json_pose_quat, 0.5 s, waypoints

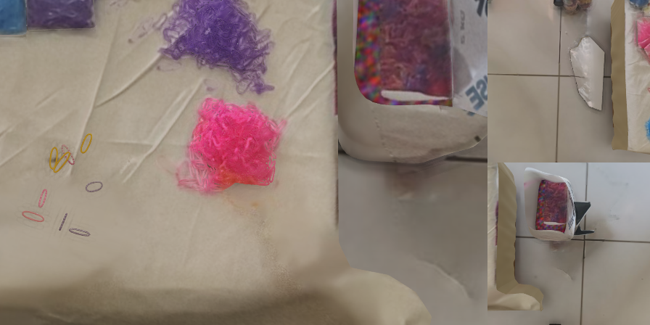R 270 -352 298, 46 0 -89, 2 -100 1, 93. L 270 351 306, 48 1 -88, -1 -100 -2, 93. Camera 54 2 790, 25 -13 -96, -1 -99 13
{"right": {"position": [0.270, -0.352, 0.298], "rotation": [0.004, 0.972, 0.012, 0.235], "gripper": 0.093}, "left": {"position": [0.270, 0.351, 0.306], "rotation": [0.006, -0.969, 0.008, -0.247], "gripper": 0.093}}

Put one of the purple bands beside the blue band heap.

{"right": {"position": [0.269, -0.311, 0.280], "rotation": [0.013, 0.978, 0.011, 0.209], "gripper": 0.014}}
